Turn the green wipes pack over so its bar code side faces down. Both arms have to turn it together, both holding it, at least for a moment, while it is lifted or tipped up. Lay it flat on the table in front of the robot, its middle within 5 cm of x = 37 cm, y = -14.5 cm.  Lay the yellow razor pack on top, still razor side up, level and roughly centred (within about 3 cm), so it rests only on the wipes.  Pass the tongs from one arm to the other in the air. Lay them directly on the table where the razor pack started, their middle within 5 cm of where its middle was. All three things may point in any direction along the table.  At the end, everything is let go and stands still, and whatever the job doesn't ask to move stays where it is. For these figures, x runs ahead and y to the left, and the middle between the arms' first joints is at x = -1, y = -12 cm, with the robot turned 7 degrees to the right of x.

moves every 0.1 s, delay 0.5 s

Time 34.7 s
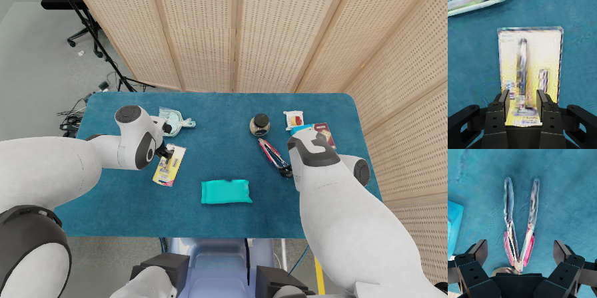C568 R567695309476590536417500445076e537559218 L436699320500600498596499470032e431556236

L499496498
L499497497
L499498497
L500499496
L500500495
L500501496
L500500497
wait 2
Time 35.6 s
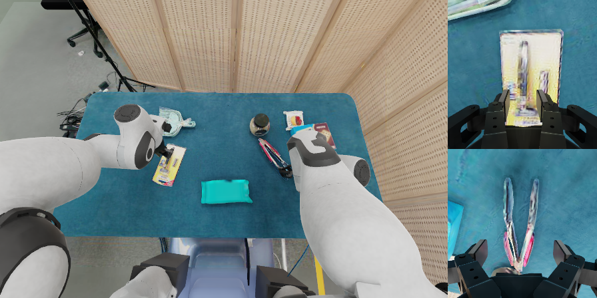C568 R567695309476590536417500445076e537559218 L436698320500600499596500470032e432556236

hold
hold
hold
R499509504 L500511500
R496518508500501499500 L499521501
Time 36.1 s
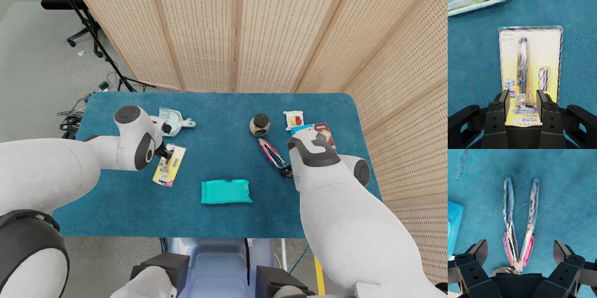C568 R567695309476590536417500445076e537559218 L436698319500600499596500470032e432556235

R494528512 L499530501
R494537516 L500537504
R497541518498501497500 L501538506
R500543519497500497500 L502537507
R502540517497500497500 L503531508
R503537516498500497500 L503525509
R503531513498500497500 L502517511
R503526511 L502513512
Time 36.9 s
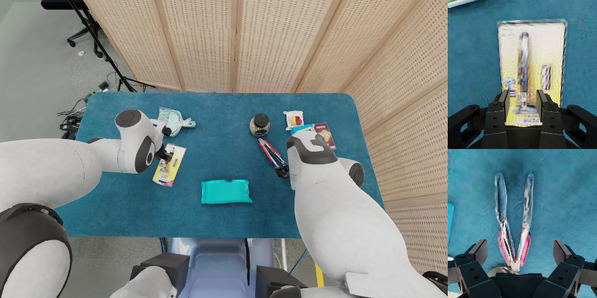C568 R564699310475589538416499445076e536561221 L435702318500600499595500470032e431557237

R503521509 L502510512
R503516508 L502510511
R503514508 L502510511
R502513507 L502510510
R502513507 L502510509
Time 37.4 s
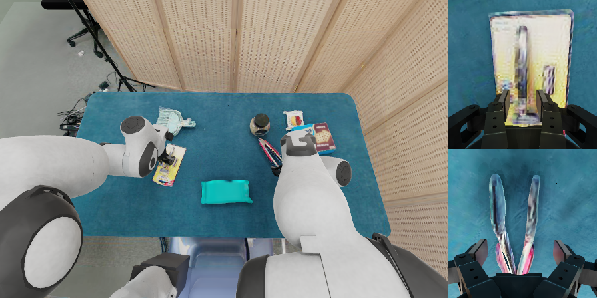C568 R563708313476590536416499446076e530568228 L435709317500600498595499469032e431560243

R502513507 L502509507
R503513506 L501506504
R503512503 L500502502
R503509501
R502505500 L499496499
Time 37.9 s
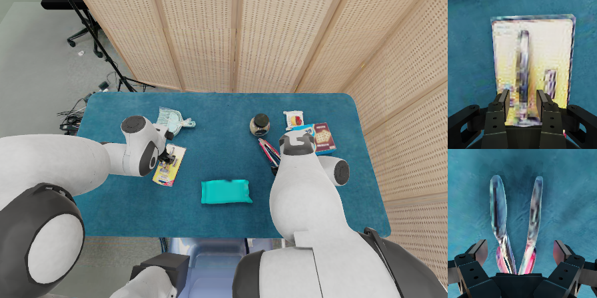C568 R563709313476590536416500446076e529570230 L436710318500600499595500470032e431561244

L499496499
R499496500 L500496498
R498495500 L500496498
R499495499 L500496498
R499496499 L500496498
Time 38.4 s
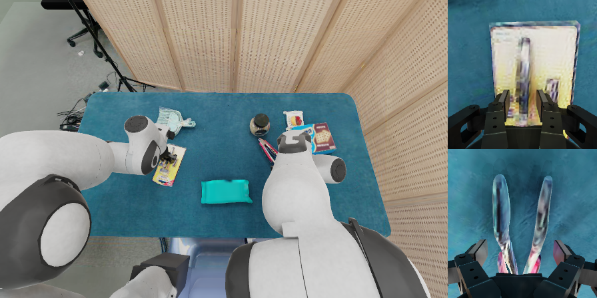C568 R564713315477591535416500445076e527573232 L436713320500600499596499470032e430563247

R499496499 L500496498
R499496499 L500496498
R499496499 L500497497
R499496499 L500498496
R499496498 L500500496
R499497498 L500500496
R499498497 L500500497
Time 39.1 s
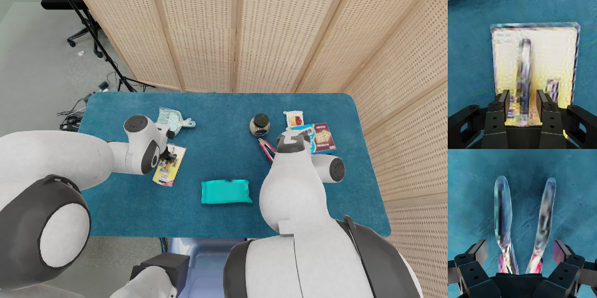C568 R564713315478591535416500445076e527574233 L436712320500600499596500470032e430563246

R500499496
R500500496
R500501496
R500501498
hold
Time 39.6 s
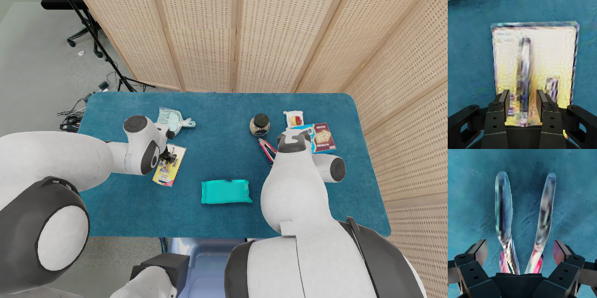C568 R564712316477591536416500446076e527573232 L436711320500600499596500470032e431562246

hold
hold
R500500500500499499460 L500500501500501500468
R500500500500499499460 L500500501500501500468
R500500500500499499460 L500500501500501500471
